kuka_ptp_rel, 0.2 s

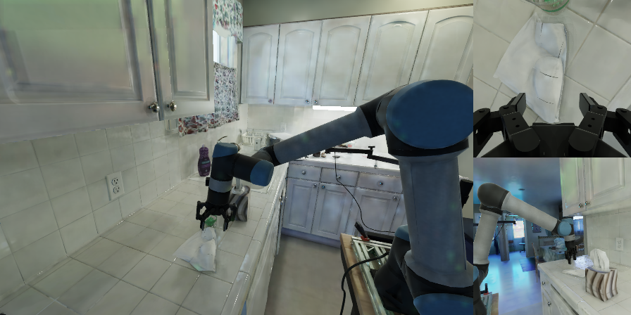R joints -189 -72 100 -125 -85 56, 624 56 110, 13 6 -99, -90 -42 -14, 68. Camera 397 584 551, 26 -92 -30, -96 -28 2

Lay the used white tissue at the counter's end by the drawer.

PTP_REL {A1 0.18, A2 -0.05, A3 0.47, A4 -0.66, A5 -0.18, A6 2.10}
GRIP(67.8)
